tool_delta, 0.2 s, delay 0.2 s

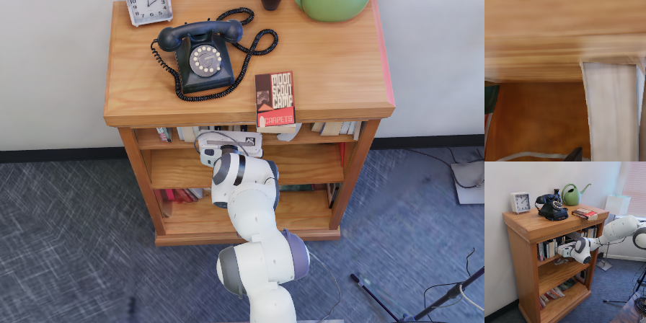R -30 1672 1018, 6 6 100, -100 0 6, 55. Camera 2061, 0 89 45, 100 0 0

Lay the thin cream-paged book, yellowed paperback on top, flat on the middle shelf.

R500501501499499500445
